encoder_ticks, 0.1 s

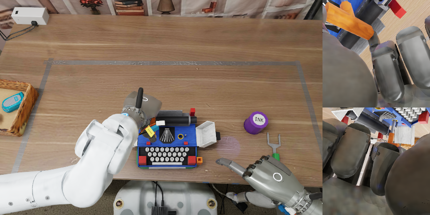R joints -108 -37 26 -122 -47 48 -3, 284 -160 142, 26 47 -84, -84 -31 -44, 77, tips -75 -120 231, -71 -213 232, -30 -138 134, -6 -138 134, 8 -149 123. L joints 17 49 72 -141 65 54 -64, 425 53 144, -9 14 -99, 100 1 -9, 57, tips -72 132 223, -73 204 224, -35 150 122, -17 156 123, 5 158 114. Camera 182 13 778, 44 1 -90, 1 -100 -1
820,1626,2348,659,1511,2597,2009,77,-75,-120,231,-71,-213,232,-30,-138,134,-6,-138,134,8,-149,123,2240,2609,2872,440,2787,2664,1314,57,-72,132,223,-73,204,224,-35,150,122,-17,156,123,5,158,114

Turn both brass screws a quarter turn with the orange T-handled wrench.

820,1626,2348,659,1511,2597,2009,80,-75,-120,231,-71,-213,232,-30,-138,134,-6,-138,134,8,-149,123,2217,2615,2909,442,2770,2682,1339,43,-72,132,223,-73,204,224,-35,150,122,-17,156,123,5,158,114
